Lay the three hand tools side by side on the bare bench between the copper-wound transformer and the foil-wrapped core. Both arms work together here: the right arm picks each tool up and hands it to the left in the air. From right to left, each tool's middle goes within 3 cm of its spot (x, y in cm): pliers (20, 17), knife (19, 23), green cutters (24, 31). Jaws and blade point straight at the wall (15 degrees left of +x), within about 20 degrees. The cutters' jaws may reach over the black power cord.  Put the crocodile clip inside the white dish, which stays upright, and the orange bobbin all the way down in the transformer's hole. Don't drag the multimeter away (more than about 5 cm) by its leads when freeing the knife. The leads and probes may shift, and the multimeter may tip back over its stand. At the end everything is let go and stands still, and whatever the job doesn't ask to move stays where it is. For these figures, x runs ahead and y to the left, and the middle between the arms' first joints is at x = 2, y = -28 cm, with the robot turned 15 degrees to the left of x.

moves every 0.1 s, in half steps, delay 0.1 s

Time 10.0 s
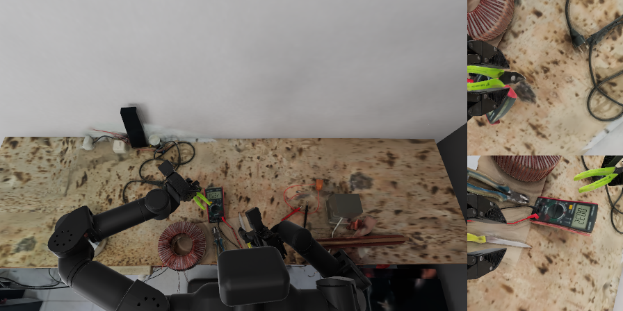C563 R524793306474589538590508543036e606756254 L459778342509598520576480562032e392702273

R524572421481524479500e572432569 L375518478488524501490e469494431
R513548445491514482500 L375520476488522499490
R512532467497508484500 L379518478488524499490
R507514484500502490500e512458572 L377516480490524499490
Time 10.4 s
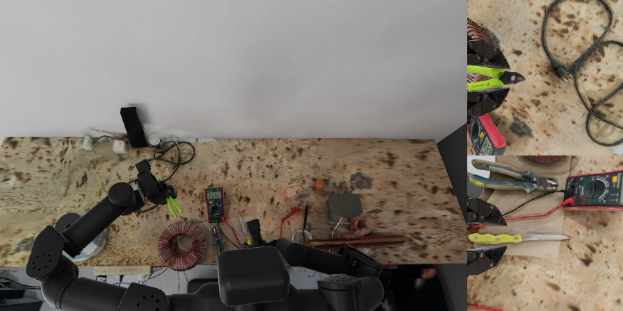C563 R526804293489594531596502528033e616747261 L433782337509599510587487547032e386700262

R506502500504496496500 L379514482490524499490
R502498502 L379516480488522499490
L383514482490522497490
L385514484490522497490
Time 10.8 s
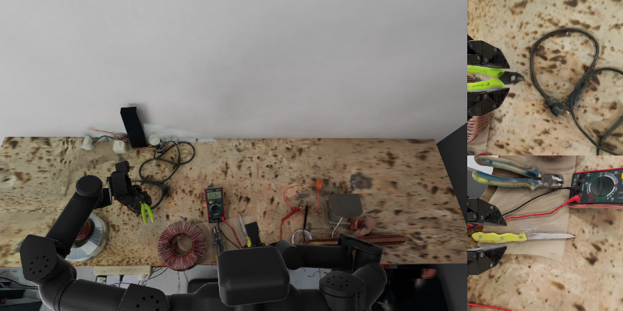C563 R527804293490594532595500530033e617742268 L406787331508600500595492529032e387700263

L383512484490522497490e525516555
L405536489488524499490e533508568
Re501488516 L427564490484524499490
Re501486520 L462592496482526503490e546510574
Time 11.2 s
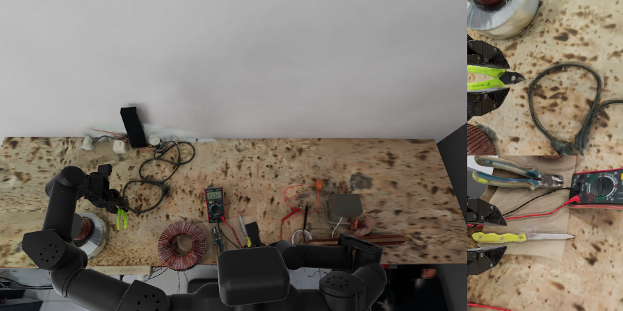C563 R527804293490594532596500530033e617742269 L386794327505599491599496514032e392703273

L476612499480526505490e558528581
L494604502484520503490e556534569
L508580500488512503490e545532550
L506546498
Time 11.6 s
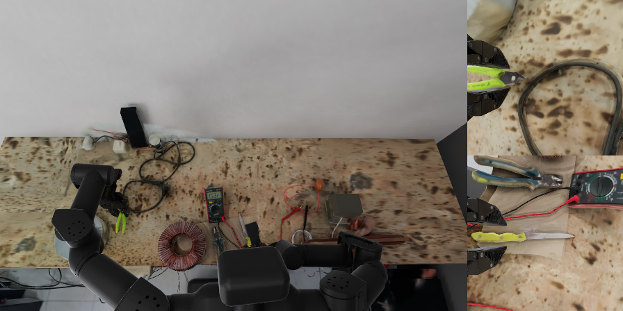C563 R527804293490594533595500530033e617740271 L381813327499598480600502502032e399707283

Re501486520 L510530500
Re501486518 L510512503
L512502503
L512500505
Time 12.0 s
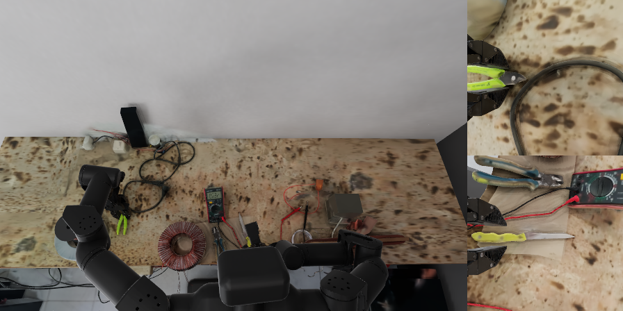C563 R527804293490594533595500530033e617739272 L381817327498598479600502501032e402710286

L512500505
L512500503
L512500503
L512500505
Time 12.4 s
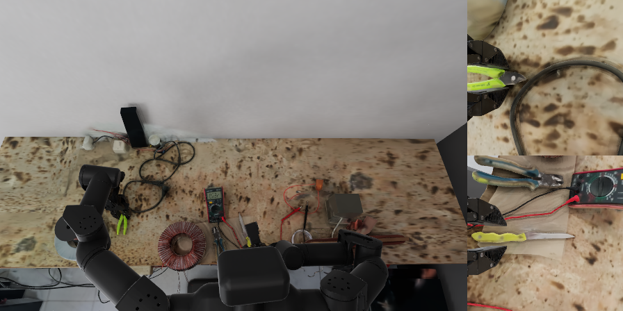C563 R527804293490594533595500530033e617739272 L381817327498598479600502501032e402710286

L512500505
L512500503
R500522498 L512500503502500494516
R500544496 L512500505502500494516
R504554492 L512500505502498496514
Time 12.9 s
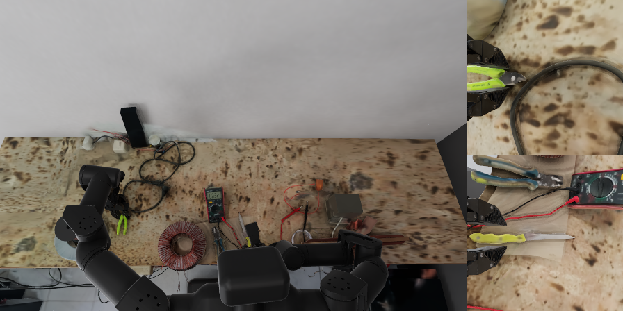C563 R527807294489594533595500530033e617740272 L381817327499598480600501501041e402709285

R502552492 L510498503502498498507
R502540494 L508480504504498496500
R502530496 L510460503506498494500
R500516498 L504432510514496495500
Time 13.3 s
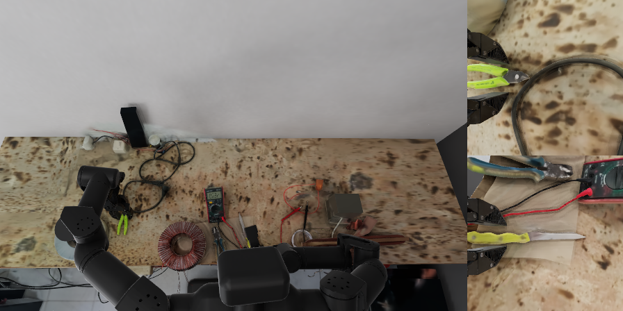C563 R527815293490594533595500530033e617741270 L381814326499598481600501502047e399707282

R500506500 L509416518520496493500
R498500500500500500468 L505404530530494493500e444446425
R498500500500500500468 L508402542538492490500e450450416
R500500500500500500477 L502416538534492492500
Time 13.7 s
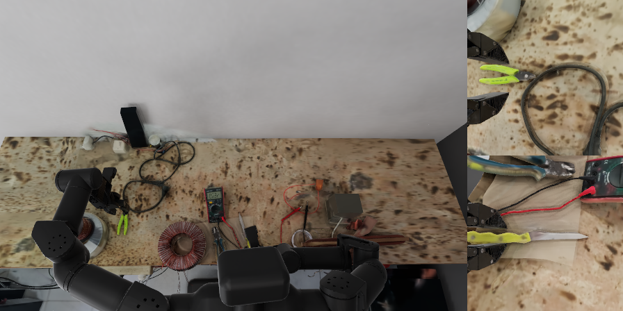C563 R527816292490594532595500530019e616741270 L382797331504600499600496506047e390700270

R500500500500500500482e499494512 L503432530528492493500
R500500500500500500482e499492514 L509454524520496495500
R500500500500498498482 L505468516514498495500
L511484511506500496500
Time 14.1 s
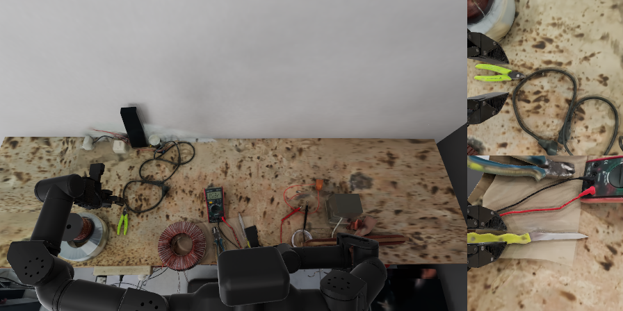C563 R527816292490594532595500530019e616741271 L382788335506599513599492509047e385696260

L506490508
L506494504
L506496504
L506496504
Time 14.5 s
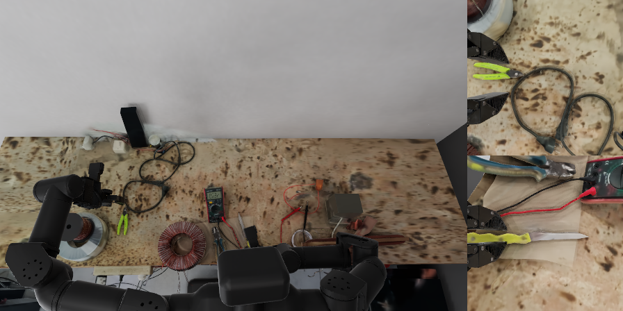C563 R527816292490594532595500531019e616741271 L382787335506599514599492509047e385696260

L506496504
L506496502
hold
hold
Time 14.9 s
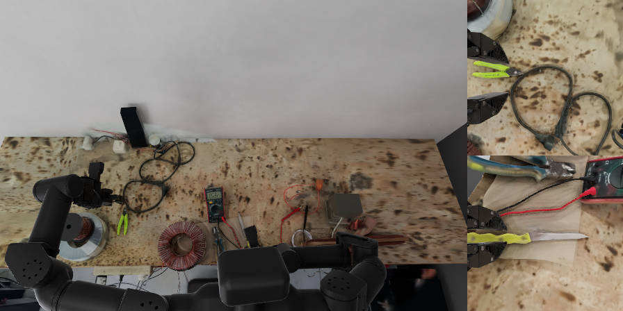C563 R527816292490594532595500531019e616740272 L382787336507599514599491509047e385696259

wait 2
R500478500 L524494499502494498500
R500456500 L546490498502490498500
R497428512504486510490 L576484494504484496500
R497412522509474516490 L602480493506480494500
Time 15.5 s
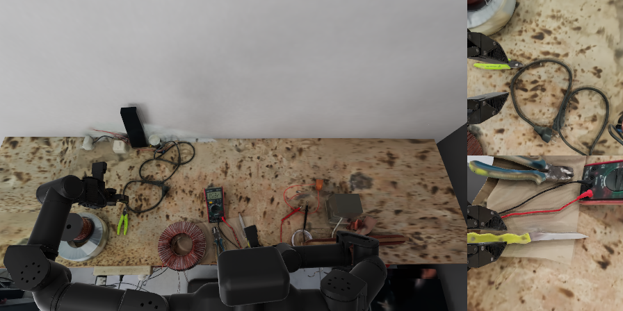C563 R526809292487594531594502534019e619736272 L392784336508598517598489516047e384696256

R500414538515464519490 L617478486506476492500
R494424544517458523490 L627476486506476492500
R483432567525460515490 L633474483506476492496
R466436586533464510490 L635474483506476492500
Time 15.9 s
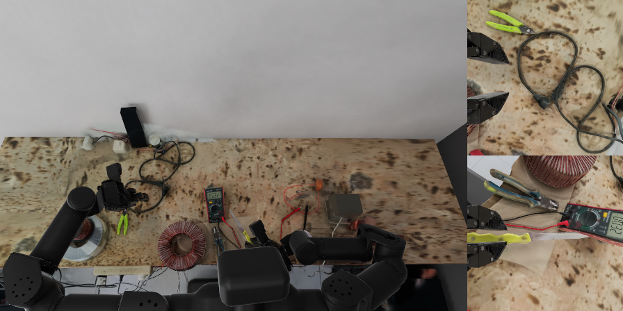C563 R525794300465587534580508559019e626725275 L416778335509597524592483534047e383696248

R439448597538472504490e468508542 L635474483505476490495
R431460602540480496490e443532553 L637474485505476490500
R415466596540482496490 L635472485506476492500
R417468598540484496490 L639472483506476492500
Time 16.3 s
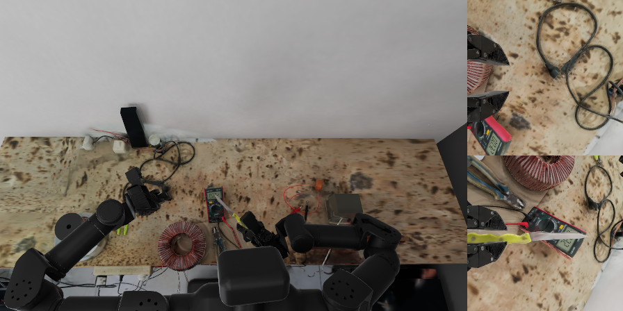C563 R511785319458576550568489572019e619725283 L442772333510595530583475551042e383697251

R421468594538484496490 L639472483505476490500
R422470590536484496490 L641474483503478490500e535558598
R436476577532486496490 L629476516505474490500e558574621
R447482563526488497490e455512522 L622480546507468484500
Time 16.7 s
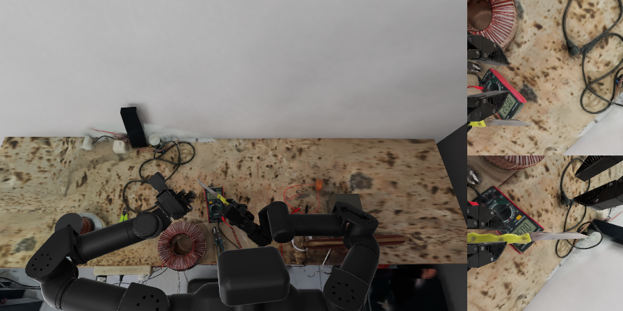C563 R496779338454562564560469573019e607728292 L468766333508593536570469565042e390703267

R466490540516492497490e469512512 L585494564507472488500
R477494523508496498490 L555510567506478492500
R490498508 L524532549502486496500
R496498504 L517548527
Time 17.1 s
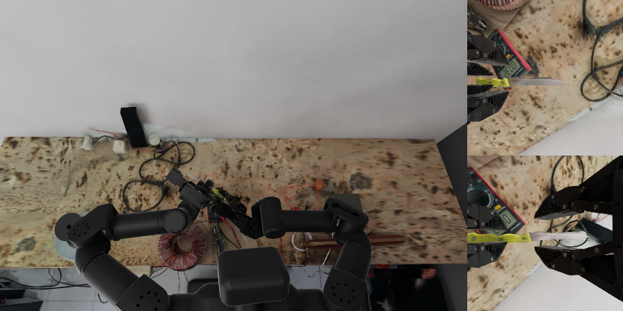C563 R491777344453557567557462573019e602729295 L481767346509590542556461573042e401712284

L507546514e513500515
L506536508e511492515
L500514508500498502460
L500506504500498502460
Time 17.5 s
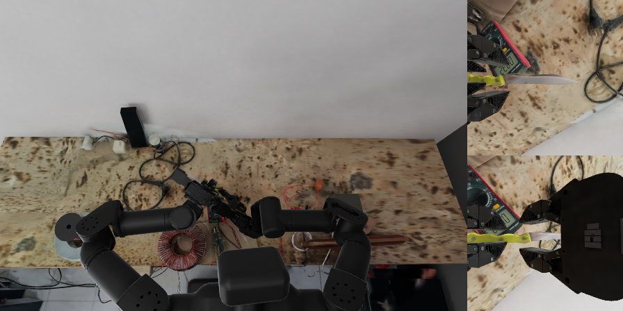C563 R491777344453557567557462573019e602729295 L482774347508591541556462573033e404713286

L498500502500500500467
L498500500500500500481
L498502500500500500481
L498502500500500500481
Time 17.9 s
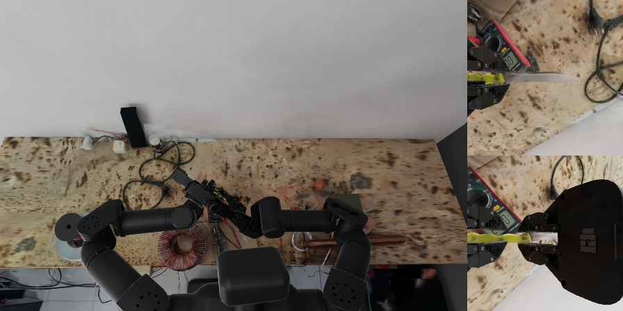C563 R491778343452557566556462573019e602729295 L483774348508591541556461573020e404713287

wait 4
R502498500500502500520
R502498500500502500520
R500500500500500500518
R498504496498498502507
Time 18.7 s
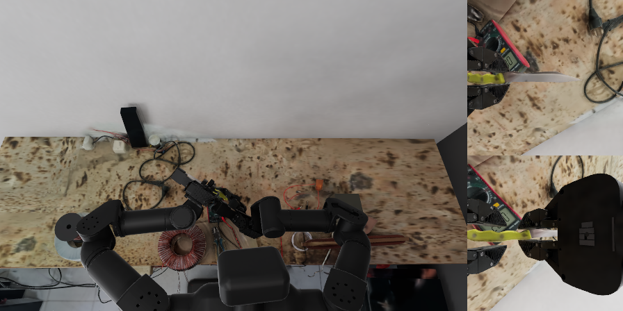C563 R491777344453557567557461572036e602729295 L482774348508591541556461573020e404713286

R498502496
hold
hold
hold
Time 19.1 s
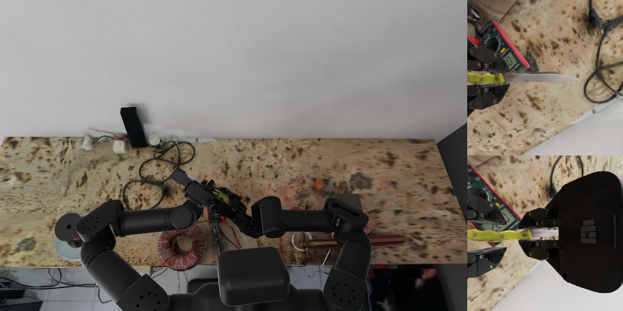C563 R491777344453557567557462573037e602729295 L482774348508591541556461573020e404713286

R509488484496504500500
R520474469494508498500
R527470443484516501500
R530474422474522501500
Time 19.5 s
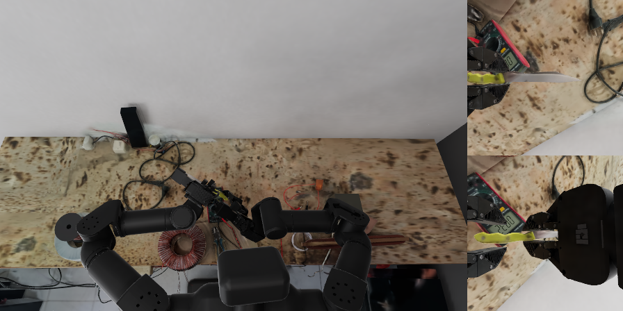C563 R495774337458562566562466571037e601731294 L482774348508591541556461573020e403712286

R510510411464526504511 L479502489496504500490e479478485
R490538414458530506511 L459504478492510500490e458468462
R483560409452530506516 L424502464488520503490
R483560409454530504511 L405506451486526503490
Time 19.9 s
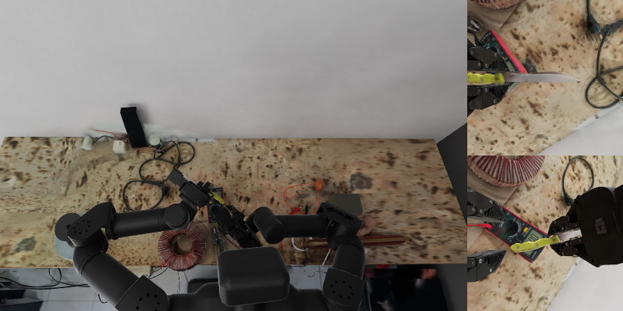C563 R496779319468578554576488563049e597737292 L475776343511593535563466570020e397708278

R485560409454532504514 L383508446484528503490
R483562407454532504510 L379510440482530503490
R492568410460532496512 L373508442482528503490
R493572406464534492508 L375508442482528501490
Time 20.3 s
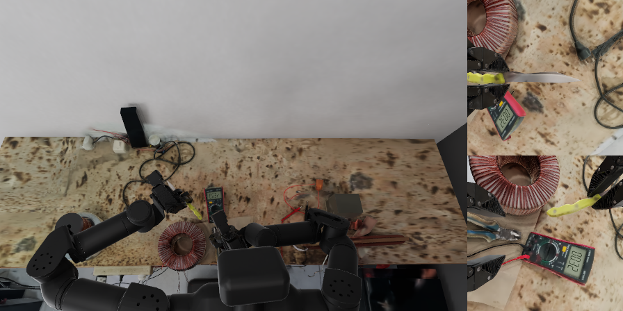C563 R493792300477592532590508543063e589739293 L453778329516597519578476558020e385700258

R498568418475528485507 L375510442480528503490
R503564432485522479500 L373512440480528503490
R504544460495512482500e424458542 L375512440480530503490
R503526480499506488500 L373512440480528503490
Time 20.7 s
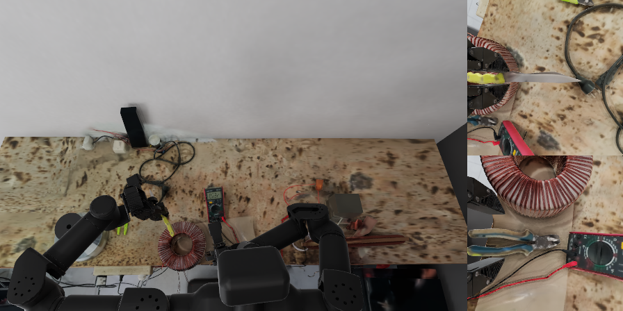C563 R493804285492597521596502526070e578734300 L428781316517599501590485541020e382697248

R502512496502502494500 L377514440480530501490
R500504500e481476515 L379520440480530501490
Re485468519 L399556451476528505490
R498498506 L422590460472528507490
